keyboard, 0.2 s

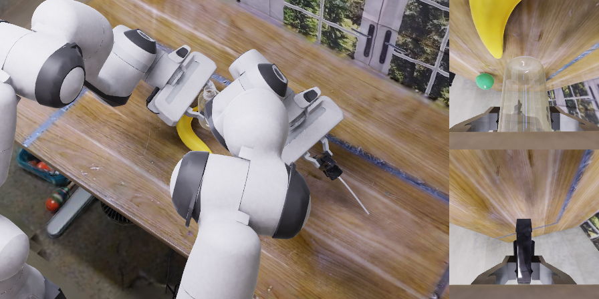R 216 1256 764, 64 47 -61, 74 -17 65, 16. L -39 1306 944, 81 36 -46, 49 0 87, 57. Camera 1438, 0 85 53, 100 0 0

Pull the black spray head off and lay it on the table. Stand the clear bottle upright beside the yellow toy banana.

R> d18 f15 s6 k2 l2 x6 L> d8 f6 w2 x7
